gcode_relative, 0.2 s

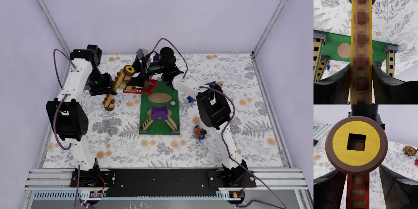R 387 154 228, -29 96 4, 96 29 6, 53. L 365 228 167, 3 -13 -99, 97 23 0, 31. Camera -169 11 944, 51 1 -86, 1 -100 -1

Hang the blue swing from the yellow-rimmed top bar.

T1 G91 G1 X5.3 Y-13.7 Z6.0 A-0.2 B0.1 C-0.3 S54.0
T2 G91 G1 X-0.3 Y-1.7 Z-0.3 A0.0 B0.0 C0.0 S0.0
